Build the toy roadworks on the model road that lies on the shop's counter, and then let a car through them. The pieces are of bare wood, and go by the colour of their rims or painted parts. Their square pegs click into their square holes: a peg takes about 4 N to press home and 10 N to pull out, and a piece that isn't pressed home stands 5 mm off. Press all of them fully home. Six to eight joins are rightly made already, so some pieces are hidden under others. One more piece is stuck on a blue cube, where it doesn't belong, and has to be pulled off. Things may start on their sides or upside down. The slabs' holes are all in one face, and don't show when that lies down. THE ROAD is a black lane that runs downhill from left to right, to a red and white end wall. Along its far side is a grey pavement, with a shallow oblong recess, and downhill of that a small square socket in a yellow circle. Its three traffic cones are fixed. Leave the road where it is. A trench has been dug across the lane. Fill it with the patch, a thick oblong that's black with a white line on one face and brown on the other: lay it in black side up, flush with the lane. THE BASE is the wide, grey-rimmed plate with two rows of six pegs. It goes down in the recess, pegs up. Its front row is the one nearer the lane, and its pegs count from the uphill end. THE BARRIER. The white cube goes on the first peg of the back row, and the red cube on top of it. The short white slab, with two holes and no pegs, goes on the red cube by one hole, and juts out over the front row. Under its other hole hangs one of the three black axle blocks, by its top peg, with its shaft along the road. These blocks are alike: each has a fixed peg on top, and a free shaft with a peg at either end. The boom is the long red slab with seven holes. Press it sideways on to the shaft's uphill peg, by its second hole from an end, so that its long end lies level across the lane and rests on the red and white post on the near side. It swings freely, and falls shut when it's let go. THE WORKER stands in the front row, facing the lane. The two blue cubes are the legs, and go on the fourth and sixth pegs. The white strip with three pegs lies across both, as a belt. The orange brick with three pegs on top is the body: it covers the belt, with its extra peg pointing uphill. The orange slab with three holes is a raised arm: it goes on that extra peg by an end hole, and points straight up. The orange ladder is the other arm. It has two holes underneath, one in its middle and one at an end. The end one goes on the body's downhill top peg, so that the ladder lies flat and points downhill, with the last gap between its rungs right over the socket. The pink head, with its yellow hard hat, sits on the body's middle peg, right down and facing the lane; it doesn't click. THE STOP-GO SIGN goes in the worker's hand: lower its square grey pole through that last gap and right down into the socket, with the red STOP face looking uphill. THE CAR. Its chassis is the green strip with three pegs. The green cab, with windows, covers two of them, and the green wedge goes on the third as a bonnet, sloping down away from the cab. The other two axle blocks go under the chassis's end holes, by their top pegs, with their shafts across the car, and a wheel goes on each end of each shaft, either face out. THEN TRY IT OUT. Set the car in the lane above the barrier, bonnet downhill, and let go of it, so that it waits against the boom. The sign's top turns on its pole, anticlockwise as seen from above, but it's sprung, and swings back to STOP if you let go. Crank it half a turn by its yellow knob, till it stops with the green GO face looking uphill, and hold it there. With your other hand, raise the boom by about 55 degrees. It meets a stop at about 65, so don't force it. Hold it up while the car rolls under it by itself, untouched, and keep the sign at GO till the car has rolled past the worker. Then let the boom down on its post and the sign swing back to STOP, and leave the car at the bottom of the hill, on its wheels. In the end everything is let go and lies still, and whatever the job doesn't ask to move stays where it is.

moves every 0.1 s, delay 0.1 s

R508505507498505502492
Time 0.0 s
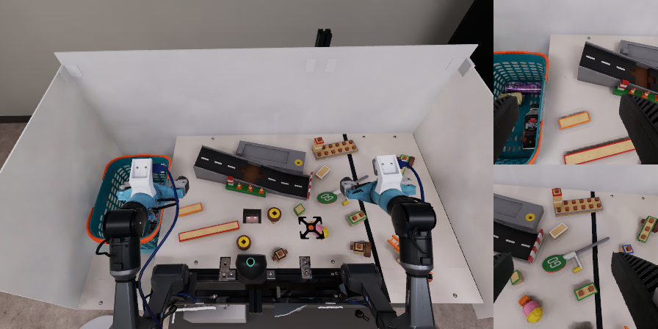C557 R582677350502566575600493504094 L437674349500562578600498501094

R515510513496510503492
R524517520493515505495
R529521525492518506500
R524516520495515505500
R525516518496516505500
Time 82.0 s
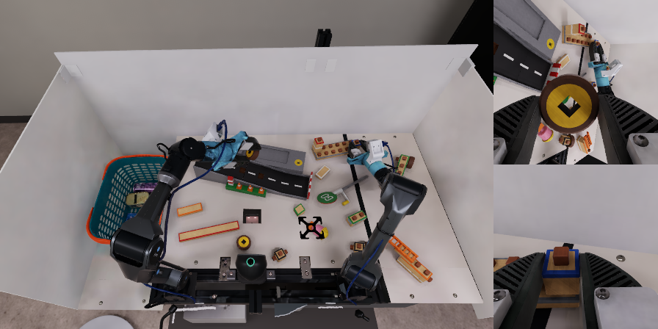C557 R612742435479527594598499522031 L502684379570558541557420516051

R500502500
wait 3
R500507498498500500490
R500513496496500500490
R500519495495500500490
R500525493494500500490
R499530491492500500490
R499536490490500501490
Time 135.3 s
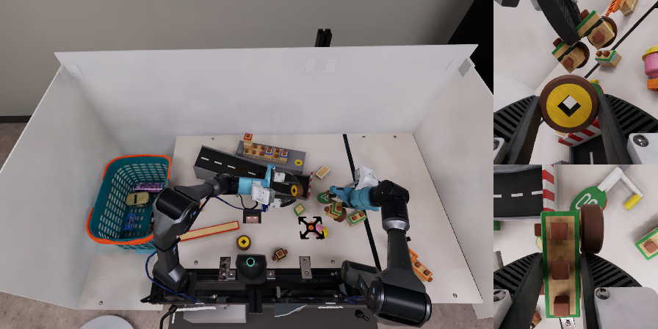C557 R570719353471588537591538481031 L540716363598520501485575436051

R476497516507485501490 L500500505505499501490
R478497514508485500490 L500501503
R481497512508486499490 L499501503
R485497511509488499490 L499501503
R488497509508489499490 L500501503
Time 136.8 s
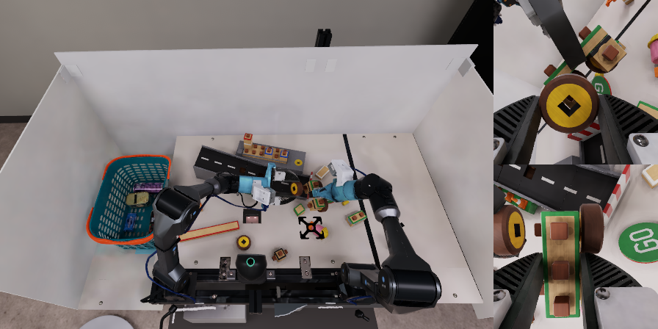C557 R554719360456582536589538524031 L540716365598521503485579441051

R501499502
hold
hold
hold
hold
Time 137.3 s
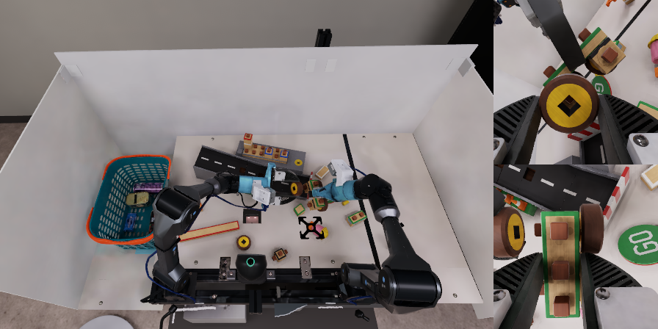C557 R554719360456582537590537524031 L540716365598521503485579441051

hold
L503501501
L505502502
L507503503
L508506503
L509508501
L509508501
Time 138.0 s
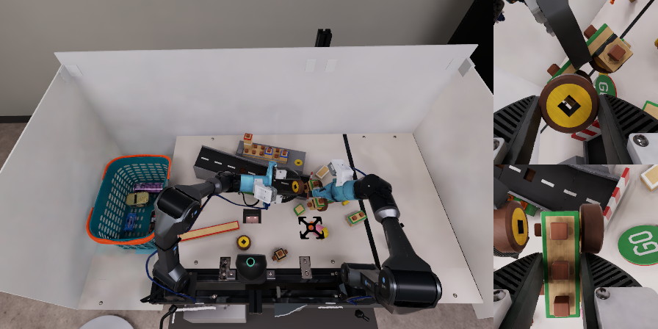C557 R554719360456582537590537524031 L541716367598520504486579441051

L506506500
L504505499
L502504499
L502504498
L502504498
L502504498
L502504498
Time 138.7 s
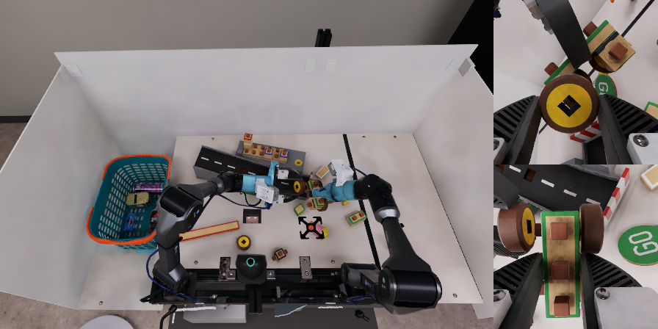C557 R554719360456582537590537524031 L543717367598520504486579441051

L501502499
hold
hold
hold
L501500500
L501500499
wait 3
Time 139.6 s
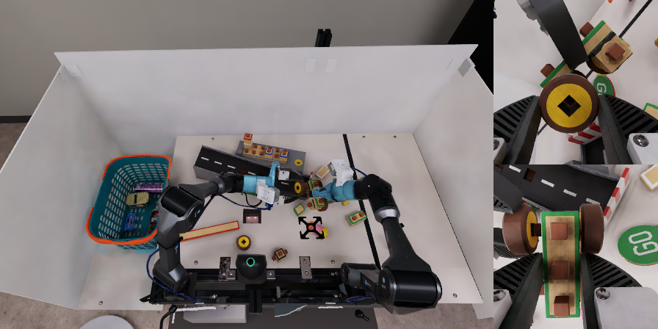C557 R554719360456582537590537525031 L543717367598521503485579441051

hold
L500500500496499499490
L500501500492497498490
L500501499493498498490
L500502498495499499490
L499502497497500500490
L499502496
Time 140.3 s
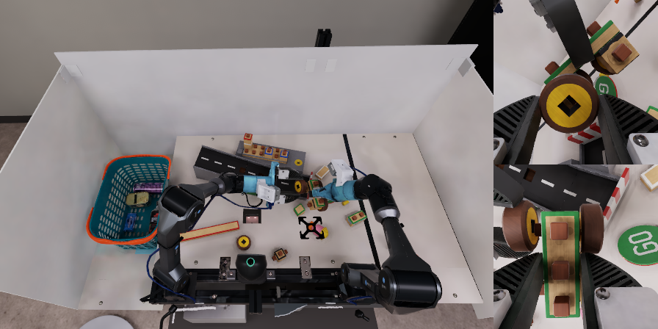C557 R554719360456582537590537525031 L543717368598519505488577437051

L499502497
L499502497
L500501498
L500500498
L500499498
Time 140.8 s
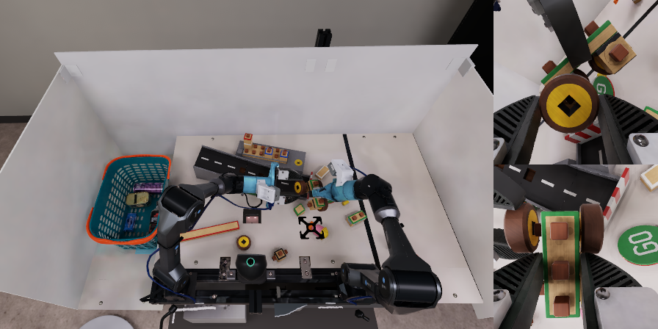C557 R554719360456582537590537525031 L543718367598520505488576436051

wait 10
L502499500
L504500500
L505501501
L506501503
L504501505
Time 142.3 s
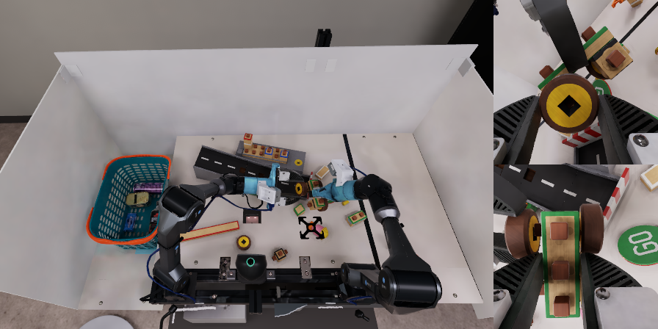C557 R555719360456582537590537525031 L544718366598519503487575435051

L503502505
L502502505
L502501505
L502501505
L502501505
L502501505
L501502504
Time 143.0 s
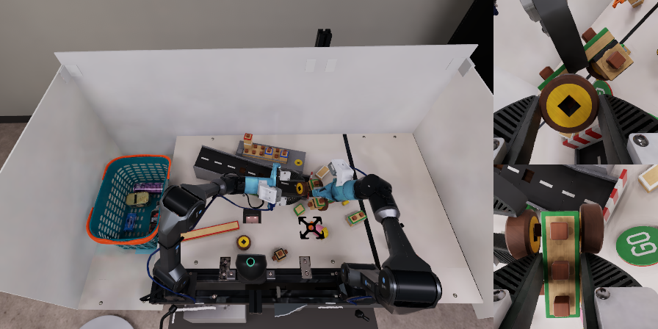C557 R555719361457582538590536524031 L545718366598519503488575436051

R498500498 L501502503
R498500498 L500502502
R498501498 L500501502
R497500498 L500501502
R498500498 L500501502
R498500499
R498500499
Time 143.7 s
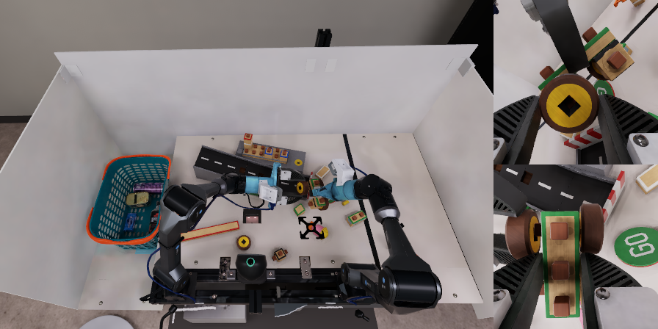C557 R555719361457582539590536524031 L545718367598519504488576436051

R498500499
R498500499
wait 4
L495499500
L492498499
L492498498
L491497496
L489496496
L488495496
R502500501 L489494495
R504500503 L490494496
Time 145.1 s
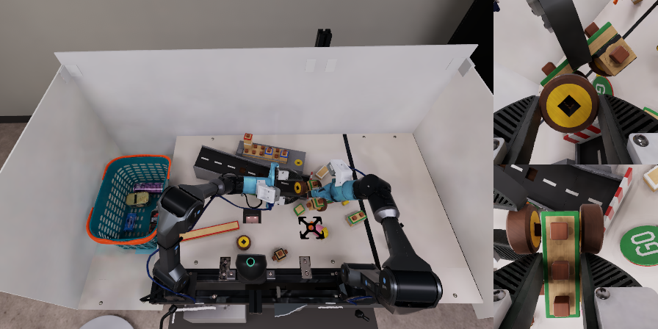C557 R554719360456582537589537525031 L543718367598520505488575436051

R505500504 L490494497
R505500505 L492494495
R504500504 L494494493500503499490
R504500504 L496493491500504498490
R504500504 L497493490500504498490
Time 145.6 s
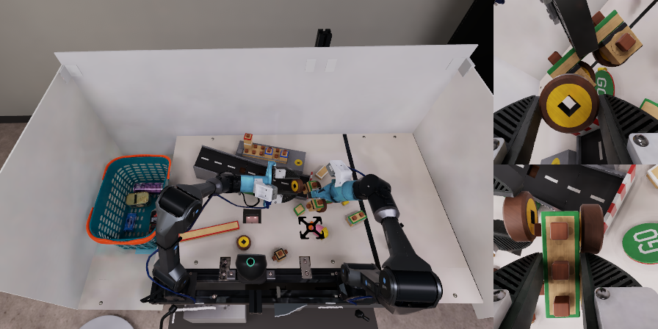C557 R553719359455582536589538526031 L541718369598521507488575435051

R503500503 L497492490500504498490
R503500502 L498492490500504498490
R502500501 L498493491500503498490
L499496494
L499498496
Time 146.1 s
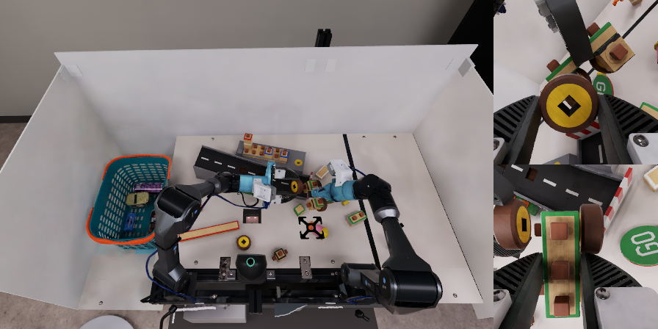C557 R554719360456582537589537525031 L540716367598520504487576436051

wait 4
L503502500
L506503500
L506503500
L507504501
L510505501
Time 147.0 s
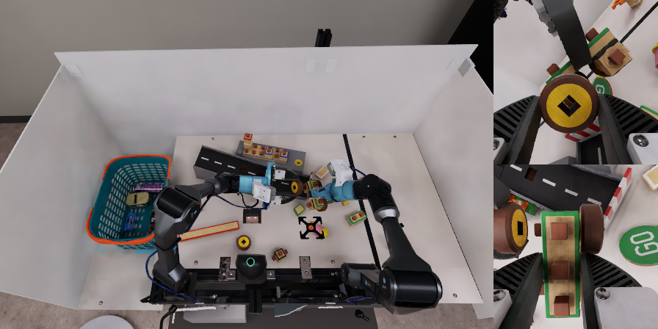C557 R554719360456582537589537525031 L540716366598519503488575436051

L509505502
L507504504
L504503505
L504503505
L503503504
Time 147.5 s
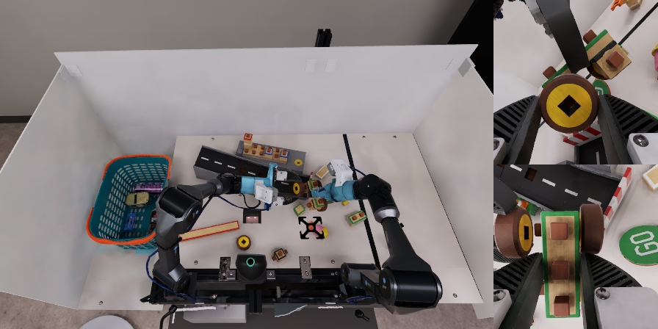C557 R554719360456582537590537525031 L542716365598519503487575435051

L503502504
L503502503
L502501502
hold
hold
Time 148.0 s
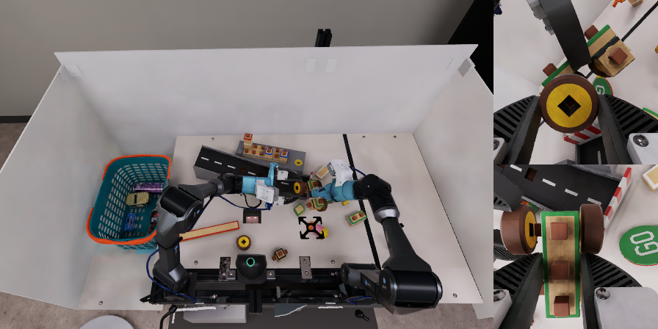C557 R554719360456582537590537525031 L542717366598519504488575436051

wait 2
L502501500
L504502501
L506503501
L506503502
L504502501
hold
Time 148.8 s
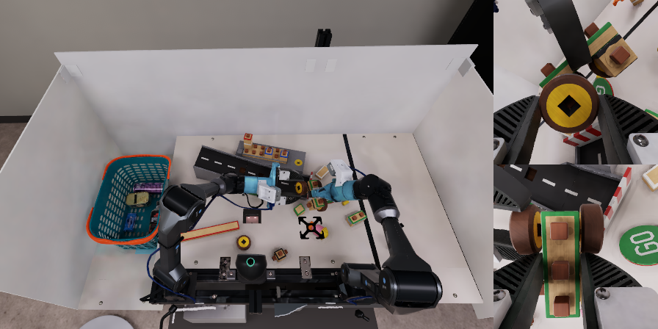C557 R554719360456582537590537525031 L544718367598519504488576436051

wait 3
R495498498500498502490 L501503500
R490495496499497504490 L503506500500500502490
R485493494499496505490 L504508500
R480491491499495507490 L505511500500500503490
R476489489498494508490 L506514500499499504490
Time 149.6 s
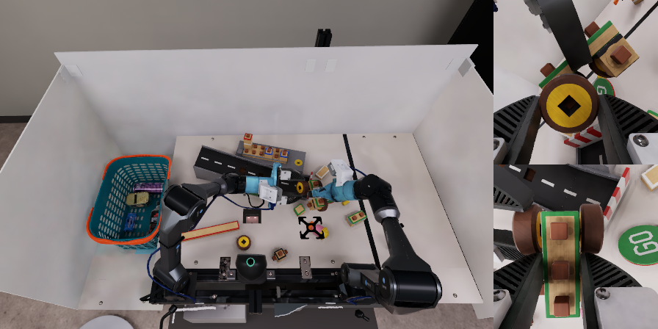C557 R554719360456582537590537525031 L545718367598519504488576436051

R473487488498493509490 L506516499499499505490
R475488489499493508490 L505515499499499505490
R476488489499493508490 L504514499499499504490
R482491492499495506490 L503511499499500503490
R487494494499496504490 L502509499
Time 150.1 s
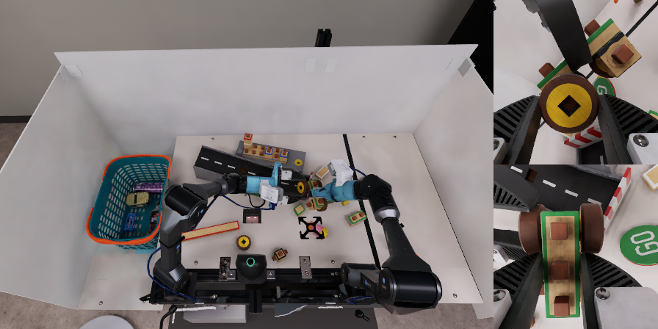C557 R554719360455581537589538524031 L546718367598520504487576436051

R490495495500496503490 L502507499
R492496497500497502490 L501506499499500502490
R494497498 L501505499
R495498498500498501490 L500504499500500501490
R497499498 L500503499
R499500499500499500490 L499501499
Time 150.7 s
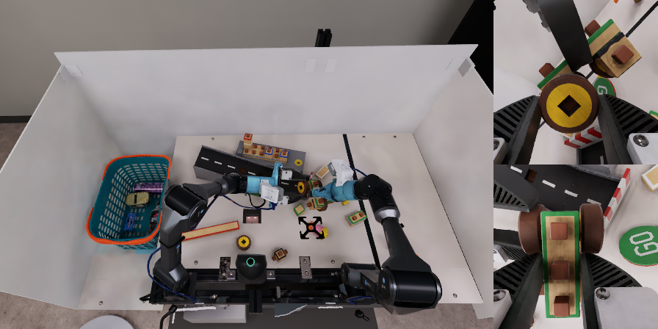C557 R554719360456581537589537525031 L546718367598520504487576436051

R501501500500499499490 L499500499
hold
hold
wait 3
L499500499500500500518
L499500500500500500518
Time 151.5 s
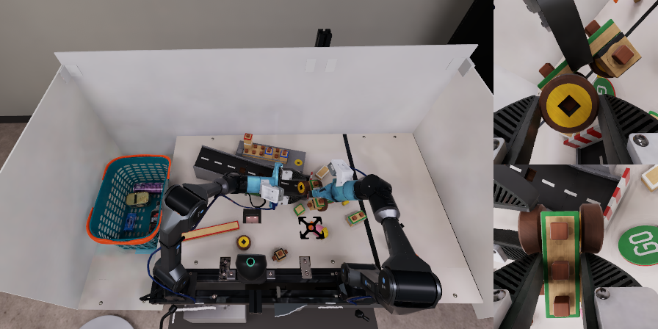C557 R554719360456582537589537525031 L546719367598520504487576436052

L499500500500500499516
hold
hold
hold
hold
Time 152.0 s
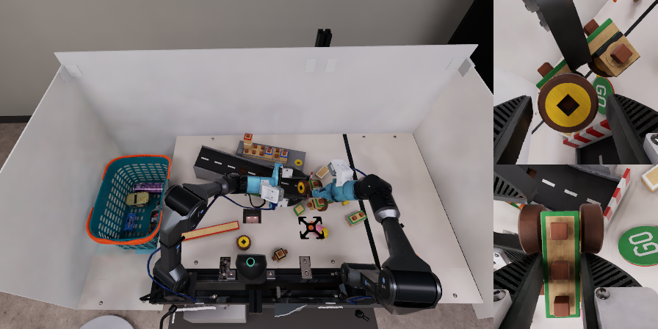C557 R554719360456582537589537526031 L546719367598521504487576436068

hold
hold
hold
hold
hold
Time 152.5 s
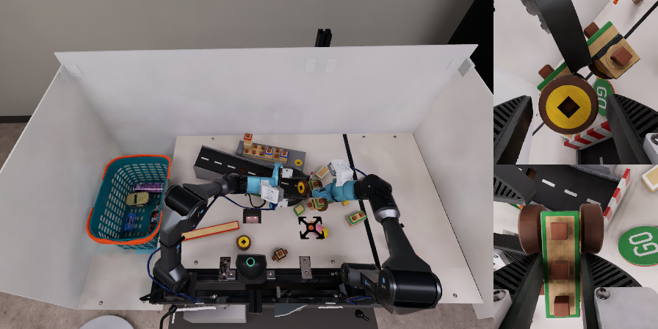C557 R554719360456582537589537526031 L546718367598520504487576436068

hold
L490499499
L481497499
L470492506501498501500
L465487512502495501500
L472488510502495501500
R506502504500501499490 L478487518501491501500
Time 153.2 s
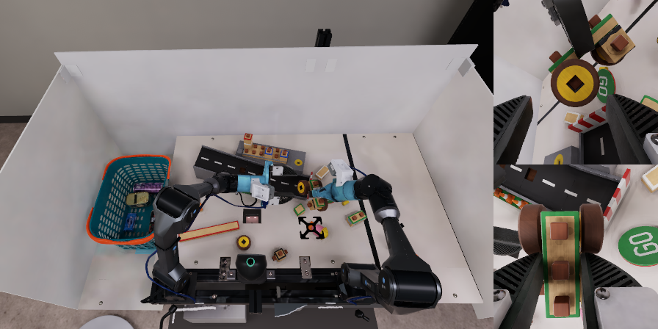C557 R554719360456582537589537526031 L537716370598520508490576436068

R511503508500502498490 L481487526501488502500
R514503510500502497490 L483488529501486503500
R523504515500504495490 L480487535501483502500
R532505518500505493490 L478485539501481502500
R532504518500505493490 L479486535500483502500
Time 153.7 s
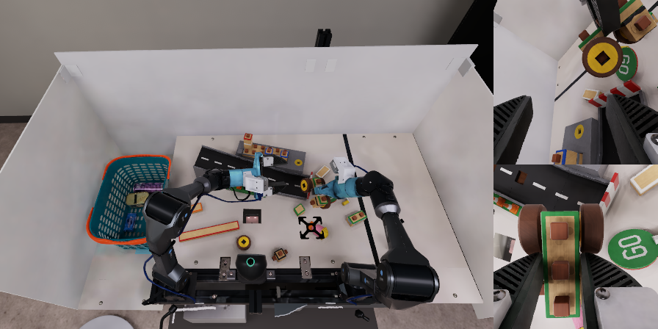C557 R559720364459583537591534523031 L530711379595521524498578437068

R536505518500504493490 L479487532500483501500
R539505518500504492490 L478485532500483501500
R543506518499505492490 L477483533500482500500
R545506516499505491490 L474483532500482500500
R546506514498505492490 L473482531499482500500
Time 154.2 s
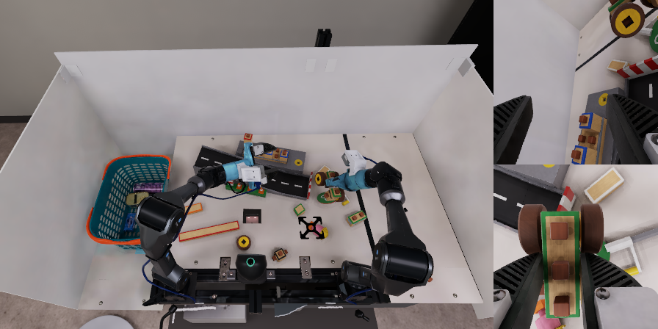C557 R573722371469587539595526518031 L521706391587523544511578438068

R546507512498504492490 L472481530499482500500
R547507510498504492490 L471480528499482499500
R547508507497504492490 L470480527499482499500
R547508505497504492490 L469480526498482498500
R547508503497504493490 L468480524497482498500
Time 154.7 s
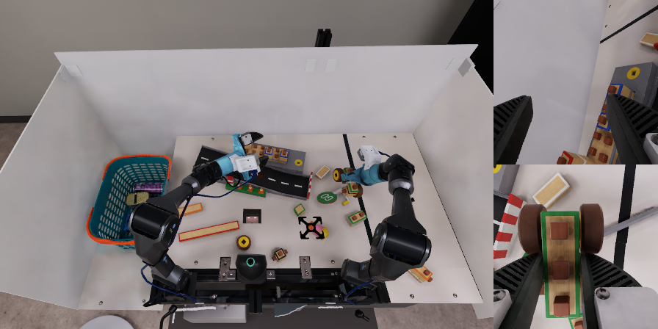C557 R591725377480591537598516511031 L510701401574524562525577441068

R547509501497504493490 L467480521497482497500
R547509500497504493490 L466481519497482497500
R547510498496504493490 L465482517497482497500
R547511496496504494490 L464482516497482497500
R547511495496504494490 L464482514497483497500
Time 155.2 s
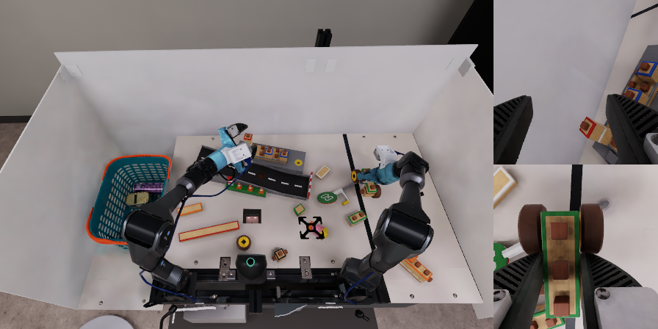C557 R609729378490594534599509506031 L498696407559525577540573445068

R546513493496503494490 L463482512496482496500
R545515491496503494490 L461483510495482495500
R540514492497503494490 L464484508495483495500
R533517493498503495490 L461484505494482495500
R528519495499502495490 L457484502493481494500
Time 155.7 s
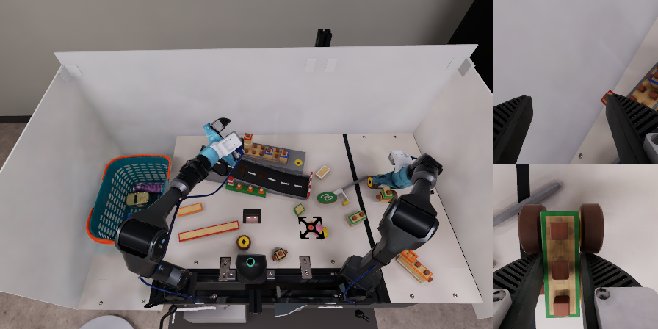C557 R625736375496596528600504501031 L484691411541528587555568451068

R520513497500502496490 L466487501495485495500
R512508497500501497490 L464488498494484494500
R507503497 L461489495492483493500
R504502497 L456489489490481491500
R504502497 L455491485489481491500
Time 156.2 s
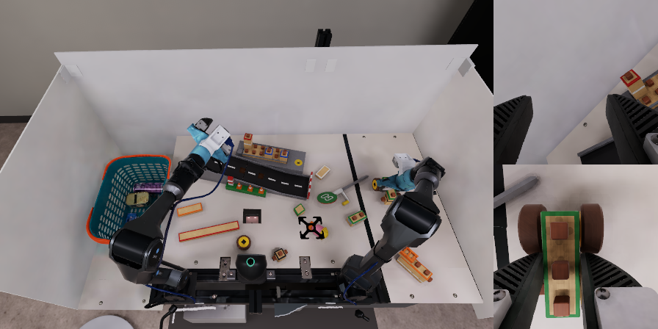C557 R630739375498596527600501501031 L468688409521535591573556461068

R504502497 L459494479487481489500
R504501498 L462496476487482490500
R503500499 L466498471487483489500
L468500468486483488500
L473501464486484487500
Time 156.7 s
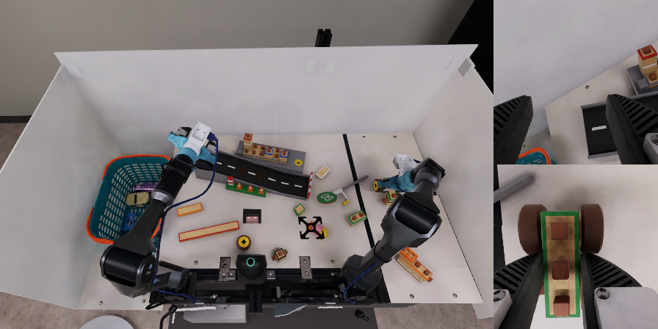C557 R631740374500596527600500500031 L454688400506549587587541471068

L476502461485485486500
L481503458485486486500
L486503457485488487500
L491501467489491490500
L494500471491493492500
